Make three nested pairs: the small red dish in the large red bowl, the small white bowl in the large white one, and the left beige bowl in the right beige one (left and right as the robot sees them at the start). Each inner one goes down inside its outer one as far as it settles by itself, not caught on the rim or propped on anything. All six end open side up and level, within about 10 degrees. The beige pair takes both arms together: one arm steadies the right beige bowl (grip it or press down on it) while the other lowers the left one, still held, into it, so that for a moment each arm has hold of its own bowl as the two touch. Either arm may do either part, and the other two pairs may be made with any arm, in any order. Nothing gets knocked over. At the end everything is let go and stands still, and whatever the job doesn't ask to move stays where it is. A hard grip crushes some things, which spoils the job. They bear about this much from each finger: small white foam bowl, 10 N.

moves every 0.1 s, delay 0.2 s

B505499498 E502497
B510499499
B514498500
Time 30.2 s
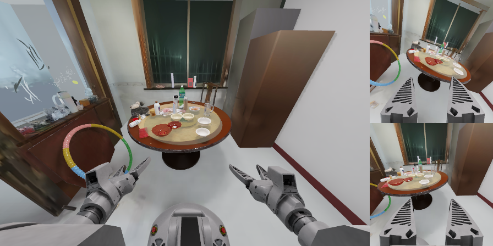C531 R572611335499537593600504500119e555564174 L445606335497534594594469514119e462566174 E500530

B518497500
B520497500
B521496500
B522496500
B522496500
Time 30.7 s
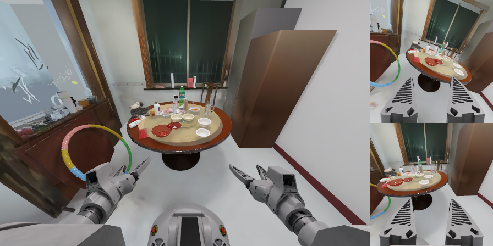C530 R567611336500537593600504498119e547564175 L440606339498534594594469513119e454566176 E500530

B522495500
B522495500
B521495500
B521496500
B521496500
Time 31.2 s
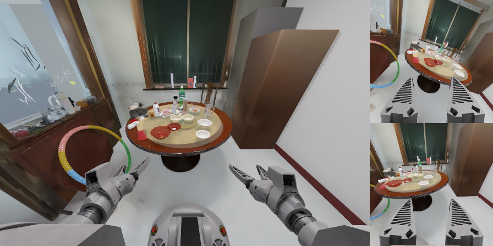C531 R568611332500537593600504498119e548565171 L441607334498534594594469513119e455566171 E500530

B521496500
B521496500
B521495500
B521495500
B521495500
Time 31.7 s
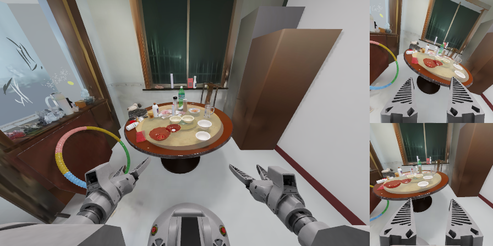C531 R568612335500537593600504499119e549565174 L441607337498534594594469513119e456567174 E500530

B522496500
B522496500
B522496500
B522496500
B521495500
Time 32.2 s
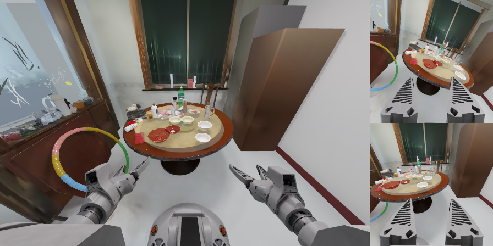C530 R568610336500537593600504499119e549563174 L441606337498534594594469513119e456565175 E500530

B521495500
B521495500
B521495500
B521496500
B522496500
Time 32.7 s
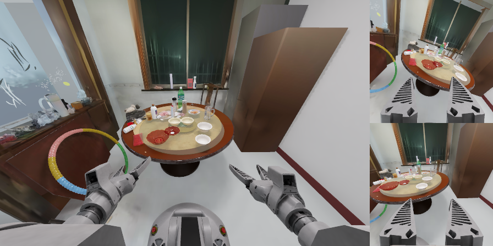C530 R568610335500537593600504498119e548563174 L441606338498534594594469513119e456565175 E500530

B522496500
B522496500
B522495500
B521495500
B521495500
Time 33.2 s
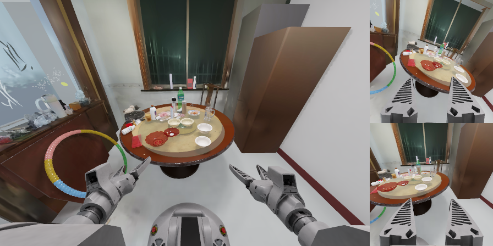C531 R568610336500537593600504499119e549563174 L441605337498534594594469514119e456565175 E500530

B521496500
B521496500
B521496500
B521496500
B521495500
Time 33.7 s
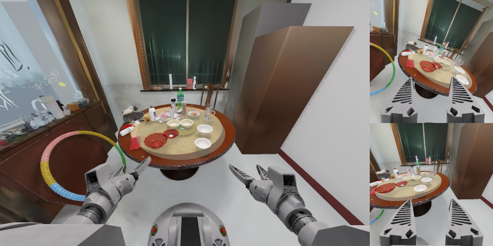C530 R570610336499537593600504499119e552563175 L443605337497534594594469514119e459565175 E500530

B522495500
B522495500
B522496500
B522496500
B521496500
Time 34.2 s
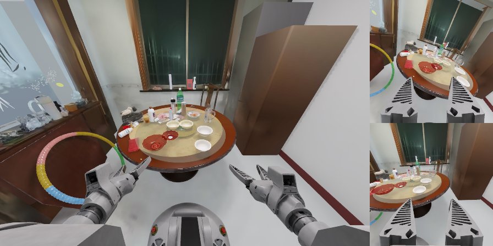C531 R570612335500537593600504499119e551565174 L443608337498534594594469513119e458567174 E500530

B521496500
B521495500
B521495500
B521495500
B521495500
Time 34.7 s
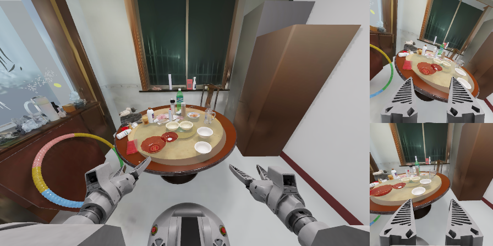C530 R566612332499537593600504499119e548565171 L439607333497534594594469514119e455567171 E500530

B522496500
B522496500
B522496500
B522496500
B521495500
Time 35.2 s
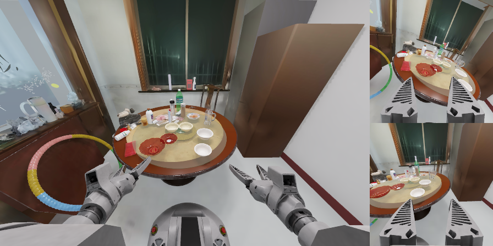C531 R568610334500537593600504498119e549563173 L441606337498534594594469513119e456565174 E500530

B521495500
B521495500
B521496500
B521496500
B521496500
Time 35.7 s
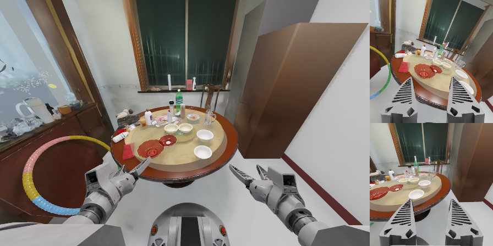C530 R569609334500537593600504498119e550562173 L442604336498534594594469513119e457564174 E500530

B521496500
B522495500
B522495500
B522495500
B522495500
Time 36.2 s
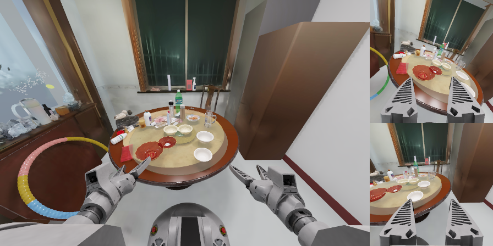C530 R565608336500537593600504498119e546561175 L438603338498534594594469513119e453563175 E500530

B521496500
B521496500
B521496500
B521496500
B521495500
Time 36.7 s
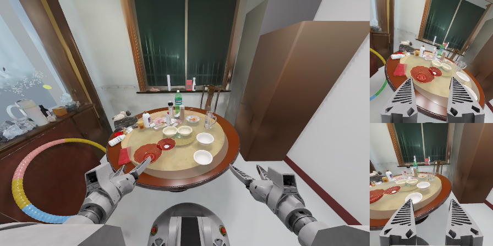C530 R568611337499537593600504499119e550564175 L441606338497534594594469514119e457566175 E500530

B521495500
B521495500
B522496500
B522496500
B522496500
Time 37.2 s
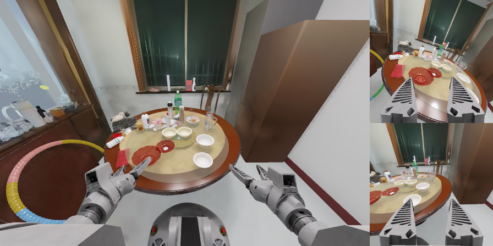C530 R568610335500537593600504498119e548563174 L441605337498534594594469513119e455565175 E500530

B522496500
B521495500
B521495500
B521495500
B521496500
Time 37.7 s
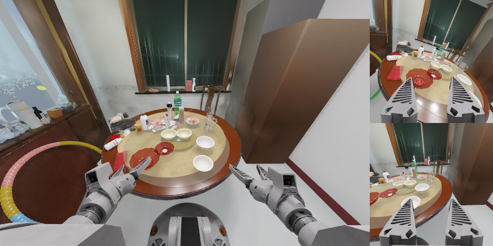C530 R570609336500537593600504499119e551562175 L443604337497534594594469514119e458564175 E500530

B521496500
B521496500
B521496500
B522495500
B522495500
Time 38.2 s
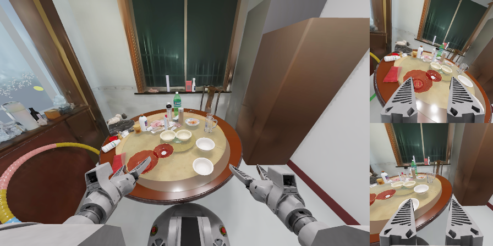C530 R568611336499537593600504499119e550564175 L441607337497534594594469514119e457566175 E500530

B522495500
B522495500
B521496500
B521496500
B521496500
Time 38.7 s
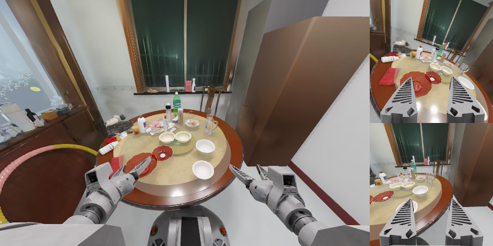C530 R566609335500537593600504498119e546562173 L439604336498534594594469513119e454564174 E500530

B521496500
B521495500
B521495500
B521495500
B522496500
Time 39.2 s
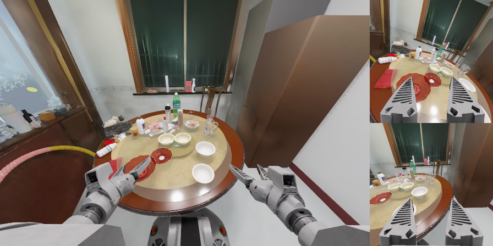C531 R569611336499537593600504500119e551564175 L442606337497534594594469514119e458566174 E500530

B522496500
B522496500
B522496500
B521495500
B521495500
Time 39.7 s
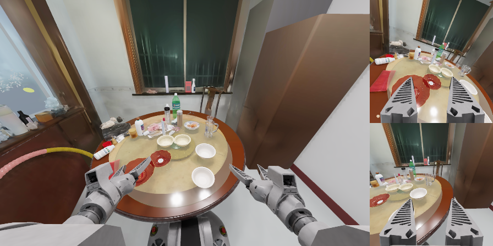C530 R567612336500537593600504499119e548565175 L440607338498534594594469513119e455567176 E500530

B521495500
B521496500
B521496500
B517496500
B512497500
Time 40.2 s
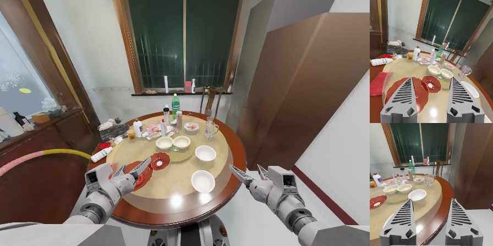C531 R567611335499537593600504499119e549564173 L440606335497534594594469514119e456565173 E500530

B507498500
hold
hold
hold
hold
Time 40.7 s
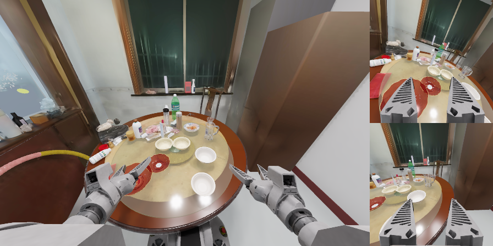C530 R568610332500537593600504499119e550563171 L441605334498534594594469513119e456565172 E500530

R496503498499494494460 L502504501498502507460
R491507496497489488460 L504507503497504514460
R488509494497487485460 L507507504496506517460e456508504
R488509494497486485460 L507507505496506517460e453510507
R488508494497485485460 L510507505496507517460
R488509494497485485485 L508507505496507516479
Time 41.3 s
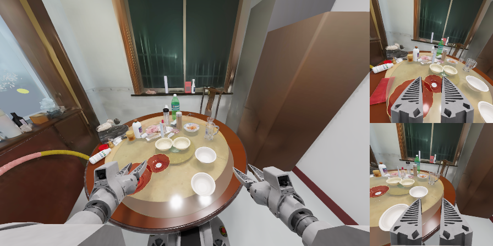C530 R566612331493540591598488513053e558563170 L442608335495538592599488510053e446567173 E500530

R488509494498486486500 L507506505496507516493
R489509494499486486500 L506506505496507517500
R489509494499485486500 L506506505496507517500
R488509493499485486500 L506506505495508516500
R488509494500485486500 L506506506495508516500
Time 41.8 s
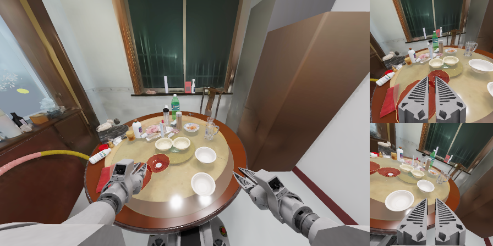C530 R561616328482546587586464537025e574562170 L446612337493544590598518498020e429575182 E500530

R488509494500484486500 L505505507496508516500
R489509493500484486500 L504505507496508517500
R488509493500484487500 L503504507496508517500
R488509493500484487500 L502503508496508516500e474515557
R489509494501484487500 L501503508496508516500e487512540
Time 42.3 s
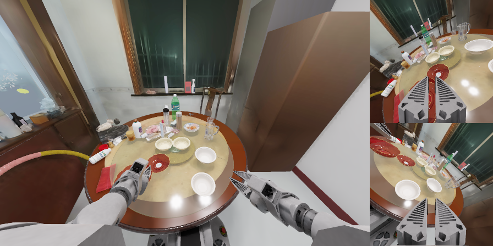C530 R556620325472552581561445557025e589559173 L450617338493551586588543482020e414585201 E500530

R489509494501484487500 L502503508496509516500
R489509493501484487500 L505509505493510517500e526527528
R489509494502484487500 L506510504492511518500e525526531
R489509493502484488500 L508511504491512521500e523523529
R489509493502484488500 L510511504491514522500e523520522
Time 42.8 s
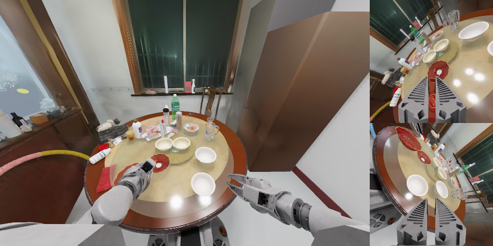C530 R552624323463558573529433568025e602557179 L451619341492554584574560468020e412592217 E500530

R490509493502483488500 L510513504490515523500e523516514
R490509494503483488500 L509515503490514522500e521513508
R489509493503483488500 L508513504492512517500
R489509493503483488500 L507511506493511514500
R490509494503483489500 L504509507494511513500e511505501
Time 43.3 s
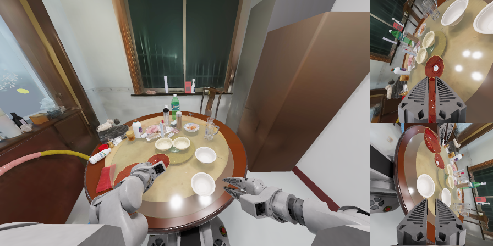C530 R547628321457563564494427568025e612554187 L455624343491562578543573447020e421599223 E500530

R490512494503483489500 L503512508495511513500e519505491
R490514495504483489500 L507520504493511512500
R492515499503488493500 L505523503495507508500
R494516502501494497500 L502520503498503503500
R495514502501497498500 L501517502e513500486
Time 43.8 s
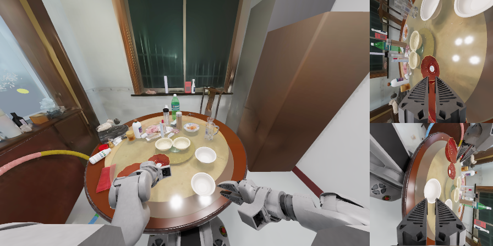C530 R542633318452569555462428557025e620553197 L458631347490568573515573434020e427601223 E500530

R498511504 L499514501499501501500e517501484
R499509503501499499500 L503514498
R500507503501498499500 L502511499
R500506503 L501508500
R498506501 L500507500499501501500e512500492
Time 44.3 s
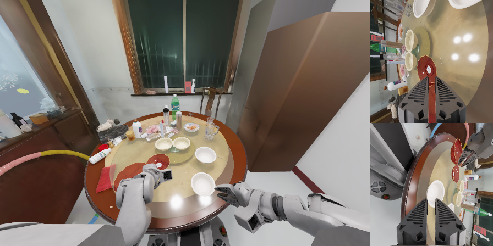C530 R540639319452569553457428554025e623555202 L458638348490568572512573433020e431601219 E500530

R498505501500499499500 L500507500e515500490
R500505502 L502508499
R501505502 L500507500
R501503502 L500504500
R501501502 L500502499e505500497
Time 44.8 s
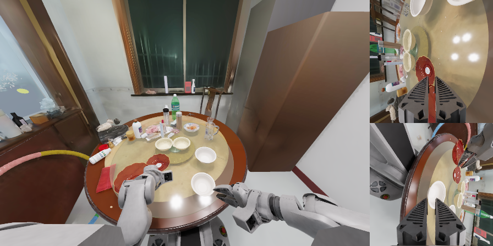C530 R539642319451570552455428554025e624555205 L458641349490569572511573432020e434601217 E500530

Le505500497
L501502499
hold
hold
hold
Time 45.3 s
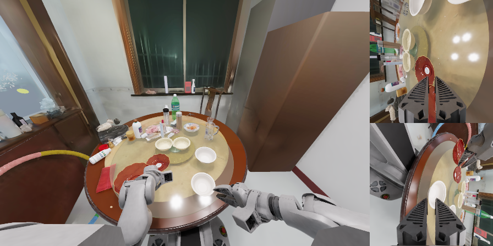C530 R539642319451570553455428554025e624556206 L458641349490569572511572432020e435601216 E500530

R497510505500499499500 L499510505
R493519509 L499520510
R493518514 L498521513
R494515516 L497518514
R494512517e496520513 L497514514e508504508
R493509517e491525506 L497512514e509504508
R495501514 L501507509
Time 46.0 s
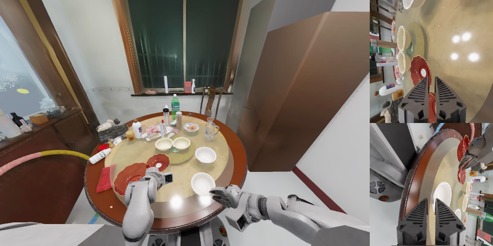C530 R536652322451571551454430554025e627559215 L457651353490569572510572432020e435602218 E500530

R499497509 L501501505
R500500501501500500484 L501498503500500500480
R499501499500499500484 L501498502500500500480
R499501498500500500493
R499500498
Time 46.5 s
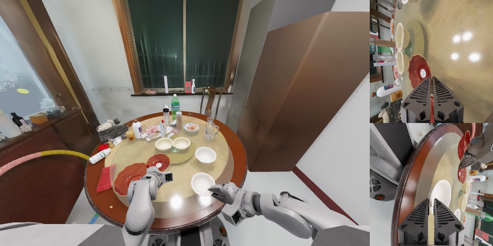C530 R535653326452570553454428553013e625565216 L457653356490569572511572432003e437603220 E500530

hold
hold
R500494500 L507498503
R500488500 L514496505
R500481499 L516491507500501500497
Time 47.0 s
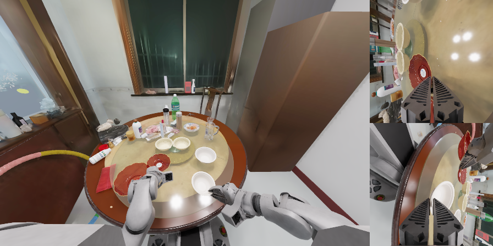C530 R534653326452570553454428552009e625565216 L458653356490569572511572432003e438603221 E500530

R499476498 L514487507
R498475496e496500489 L506475506501503500498
R498475495e495502488 L499464504501505500498
R498476496 L495460503501506500498e498500499
R497478496 L496461502502507500498e500500499
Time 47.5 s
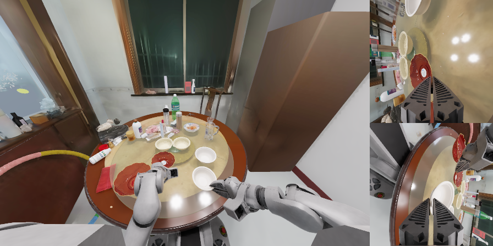C530 R535642327452570554454428552009e625563214 L464646358493570571508571430002e440605224 E500530

R497488497 L500477501501504499498
R498497498 L500493500
L500498501
L500498501
L500498501
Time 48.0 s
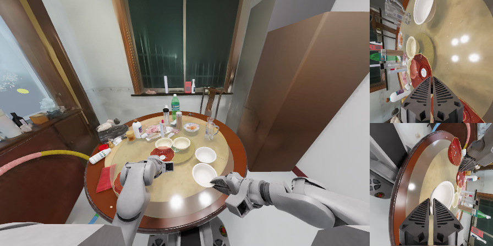C530 R535635326452570553454428553009e624563212 L462635358498570572503572430002e438604225 E500530

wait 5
R503500514499500499500 L488499492499503500498
R507499528498500497500 L476499483498507499498
R509498537499500495500 L473500478497508500498
R509496539500500495500 L474501476497508500498
R511495541501500495500e503509540 L473502475497509500498
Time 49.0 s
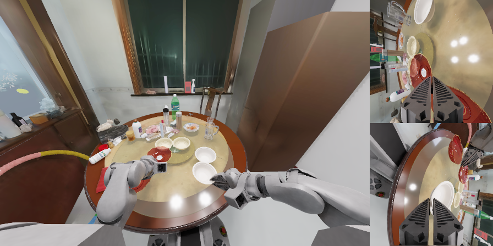C530 R536635331453572551453431555009e626564220 L456633355503570571501571430002e431601220 E500530

R512495540501500495500e498514534 L474502476497509501498
R509490543501500497500 L475503476496509501498
R509491544501500497500 L474503476496509500498e458462478
R511491544502500496500e490519533 L474503477497508500498e458457479
R511488545502500496500e484528531 L472506475496508502498
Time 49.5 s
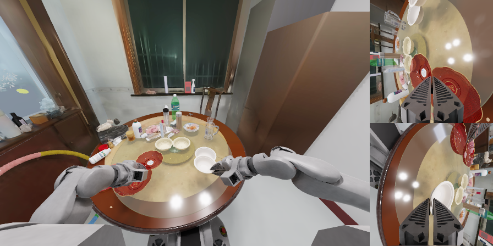C530 R540637347458577547448436558009e627567239 L442632345514573567492569428002e415590208 E500530

R506490542500500497500 L473506474495508501498
R507490540501500497500 L476505477496508500498e475460486
R505489530 L485505485497505501498e476464492
R504494522501500499500 L488508484496504501498
R504499518499500498500 L486504486497504500498
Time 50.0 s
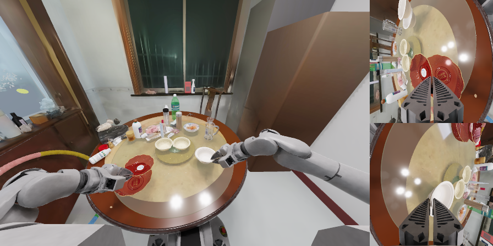C530 R544635364462580546444440558009e622575254 L428631336523575562483566427002e400571200 E500530

R504496519 L486504487498504501498e489476495
R503496517501500499500 L490504490498503500498e488475497
R503499512e501494513 L493506489497503500498
R502499510500500498500e503492512 L493504492
R505497511 L494502494
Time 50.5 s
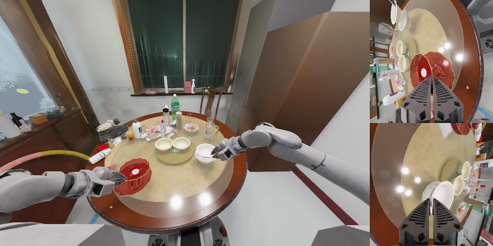C530 R545634371464581545443442558009e619577261 L423631331526577559479564426002e394560198 E500530

R505497510 L495502494499502500498e494486499
R503500507 L495503494e493484500
R502501506 L495504493
R502500506499500499500e502494508 L495503494498501500498
R501501503e503493507 L497503496
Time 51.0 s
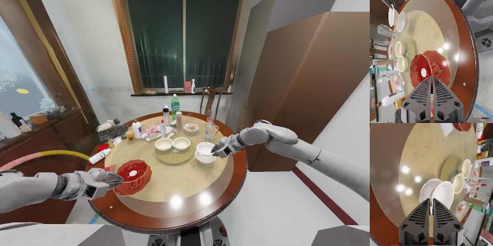C530 R547633375465582546442443558009e620575265 L420631329527577558477563426002e392556197 E500530

R504496506 L498503497
R502499503 L499503497
R502501501 L499503497
R502501501 L499502498
L499502498
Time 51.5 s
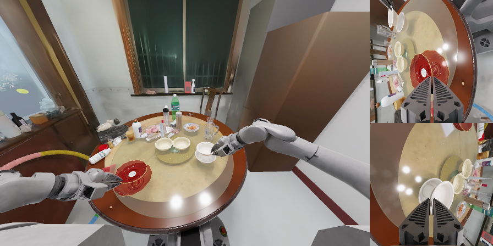C530 R547633376465582545442444559009e620574267 L419631328528577557476563426002e392555197 E500530

L500502498
hold
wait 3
R500509499 L500512499
R500517499501500501500 L500520498
R500519497 L499519499
